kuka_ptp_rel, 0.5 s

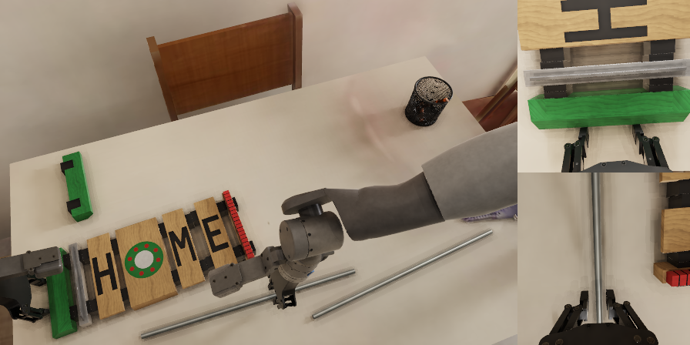R joints 95 35 -124 -112 67 49 12, 308 -80 31, 1 17 -98, 100 -4 0, 22. L joints -78 60 102 -72 -20 8 -63, 456 353 18, 4 -25 -97, -100 -3 -3, 55. Camera 121 20 811, 50 -18 -85, -33 -94 0

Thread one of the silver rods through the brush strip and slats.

R: PTP_REL {A1 0.41, A2 -1.41, A3 -2.29, A4 1.03, A5 1.17, A6 -2.15, A7 -1.25}
R: GRIP(22.1)
L: GRIP(55.7)
